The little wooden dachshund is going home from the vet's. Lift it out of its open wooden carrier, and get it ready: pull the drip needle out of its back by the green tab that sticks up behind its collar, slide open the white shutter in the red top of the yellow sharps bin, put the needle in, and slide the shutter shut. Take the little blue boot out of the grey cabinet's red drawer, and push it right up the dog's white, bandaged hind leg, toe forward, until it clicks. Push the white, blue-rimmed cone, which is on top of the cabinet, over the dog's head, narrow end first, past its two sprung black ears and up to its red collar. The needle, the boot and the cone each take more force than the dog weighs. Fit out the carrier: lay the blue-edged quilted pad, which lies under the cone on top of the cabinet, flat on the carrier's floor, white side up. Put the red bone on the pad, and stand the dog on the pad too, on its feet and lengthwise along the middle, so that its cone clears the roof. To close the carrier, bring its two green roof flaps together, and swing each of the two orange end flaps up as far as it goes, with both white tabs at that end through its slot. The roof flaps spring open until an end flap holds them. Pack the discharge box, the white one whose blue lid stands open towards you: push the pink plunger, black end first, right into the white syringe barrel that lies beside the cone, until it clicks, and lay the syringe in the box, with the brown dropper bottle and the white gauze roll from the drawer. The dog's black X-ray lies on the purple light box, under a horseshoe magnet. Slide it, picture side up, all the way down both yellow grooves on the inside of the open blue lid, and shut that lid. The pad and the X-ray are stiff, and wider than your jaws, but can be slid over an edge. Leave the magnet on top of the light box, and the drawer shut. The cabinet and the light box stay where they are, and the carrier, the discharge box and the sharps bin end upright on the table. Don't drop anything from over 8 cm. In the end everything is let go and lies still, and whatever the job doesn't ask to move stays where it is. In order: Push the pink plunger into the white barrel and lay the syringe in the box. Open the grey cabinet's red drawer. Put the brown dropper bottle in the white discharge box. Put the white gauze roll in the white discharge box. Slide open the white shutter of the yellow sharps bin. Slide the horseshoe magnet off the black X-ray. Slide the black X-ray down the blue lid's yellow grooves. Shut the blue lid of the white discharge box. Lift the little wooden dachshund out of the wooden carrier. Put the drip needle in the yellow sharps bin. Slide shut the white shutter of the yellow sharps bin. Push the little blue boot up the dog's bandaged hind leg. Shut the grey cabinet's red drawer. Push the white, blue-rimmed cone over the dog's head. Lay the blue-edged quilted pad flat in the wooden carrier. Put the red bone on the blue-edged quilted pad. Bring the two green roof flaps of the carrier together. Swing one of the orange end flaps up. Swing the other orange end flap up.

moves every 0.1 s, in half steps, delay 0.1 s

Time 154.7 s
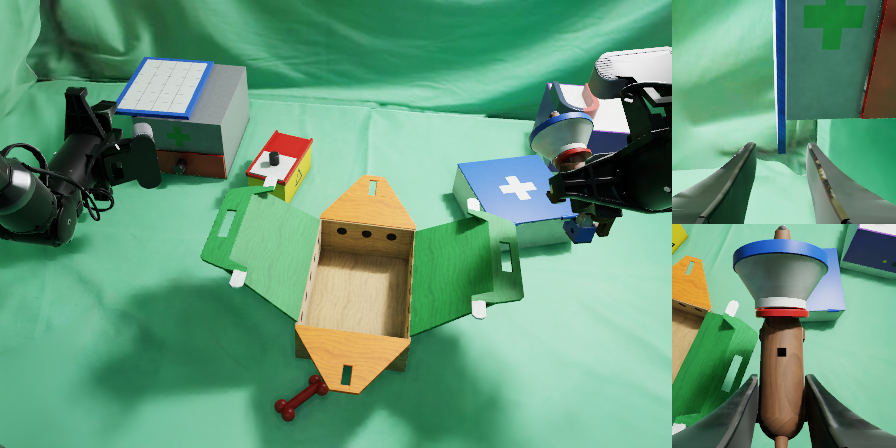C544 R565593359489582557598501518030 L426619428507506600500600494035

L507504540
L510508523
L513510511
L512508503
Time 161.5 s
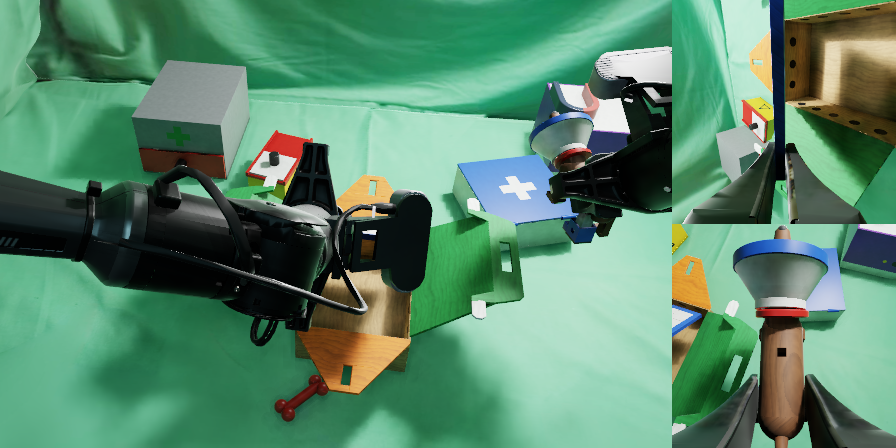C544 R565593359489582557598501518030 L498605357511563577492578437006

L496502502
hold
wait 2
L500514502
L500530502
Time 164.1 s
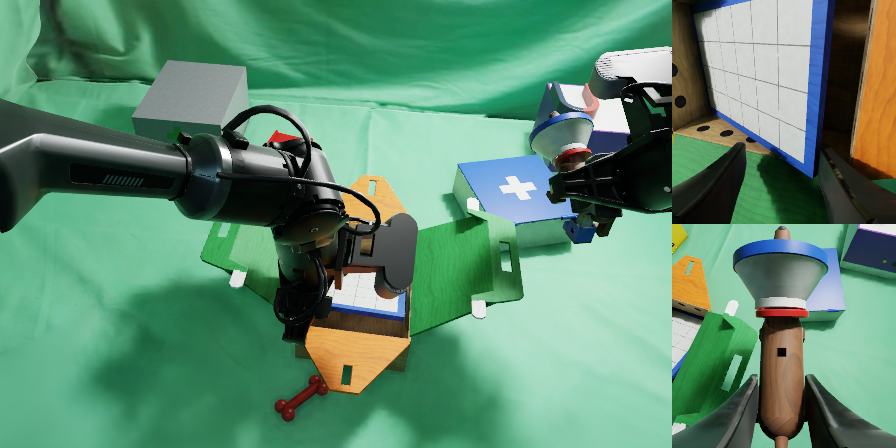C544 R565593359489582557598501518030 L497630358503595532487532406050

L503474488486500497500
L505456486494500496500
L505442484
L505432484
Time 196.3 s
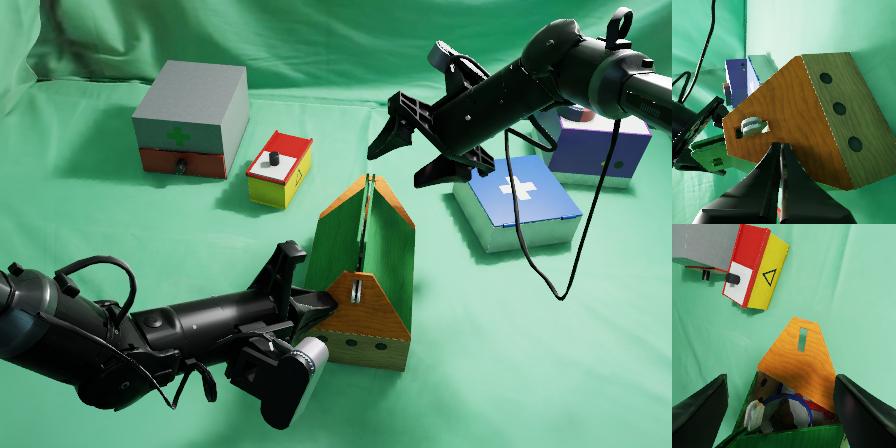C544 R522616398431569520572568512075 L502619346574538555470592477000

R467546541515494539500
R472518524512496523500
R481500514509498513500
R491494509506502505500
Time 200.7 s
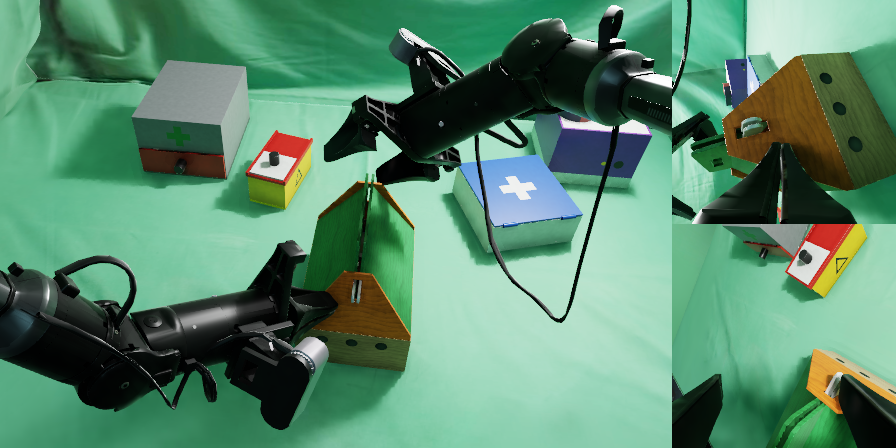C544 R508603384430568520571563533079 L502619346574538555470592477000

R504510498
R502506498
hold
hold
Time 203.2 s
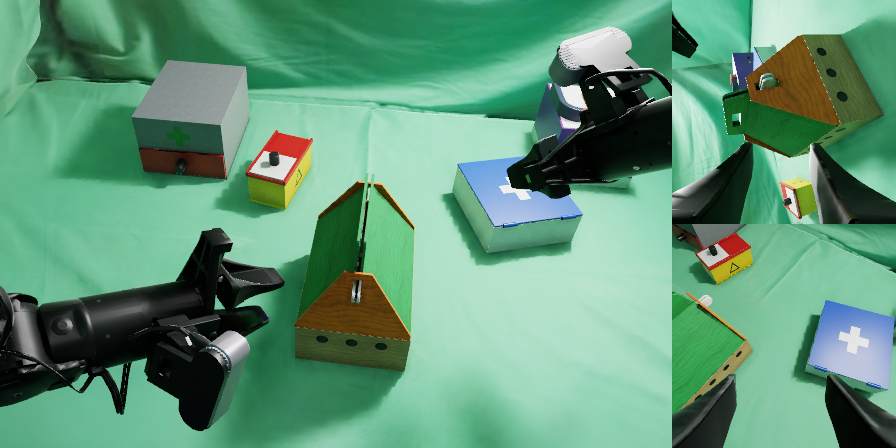C544 R555593372463572559585501552060 L488612342575538554470593477039

R500498502
hold
hold
hold
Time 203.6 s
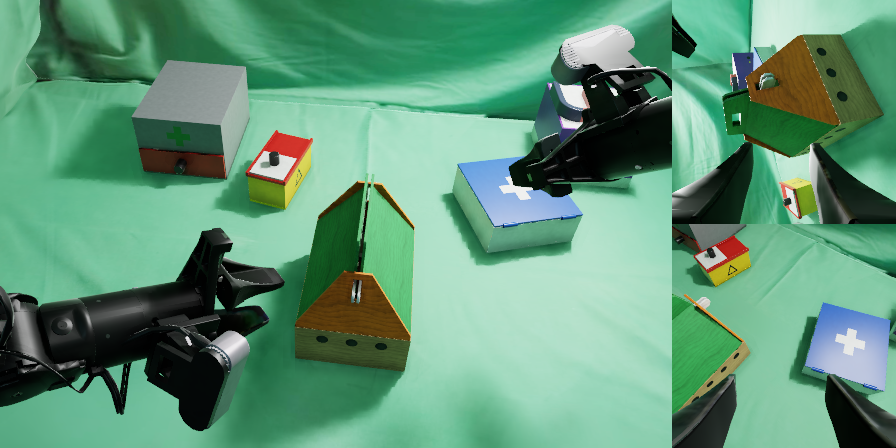C544 R555593372463572559585501552060 L488612342575538554470593477039

hold
hold
hold
hold
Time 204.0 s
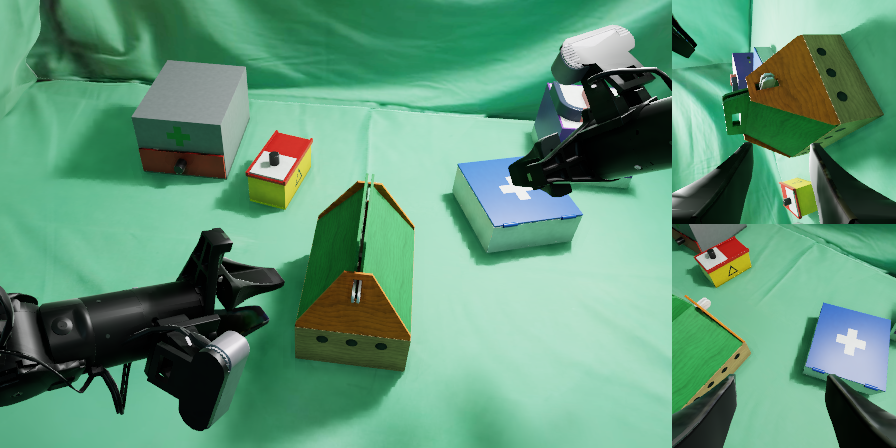C544 R555593372463571559586502552060 L488612342575538554470593477039

hold
hold
hold
hold
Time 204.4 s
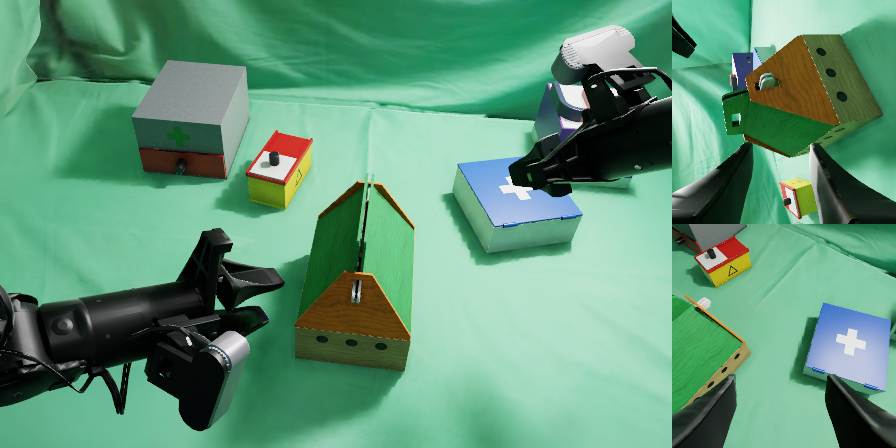C544 R555593372463571559586502552060 L488612342575538554470593477039

hold
hold
hold
hold
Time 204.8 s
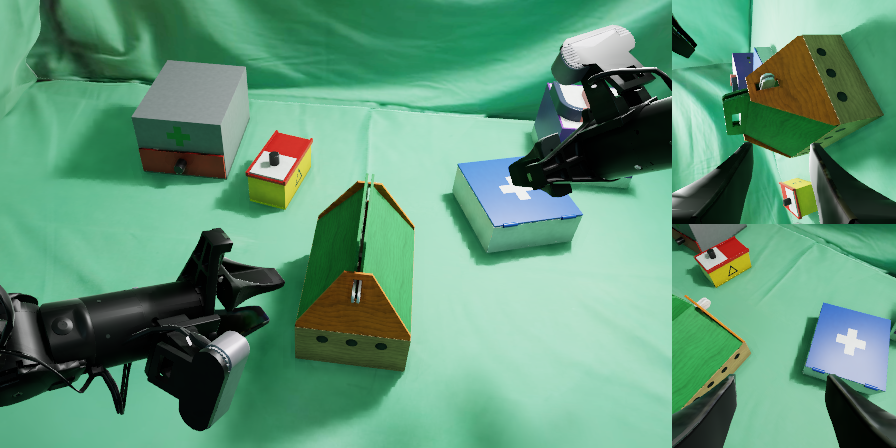C544 R555593372463571559586502552060 L488612342575538554470593477039

done
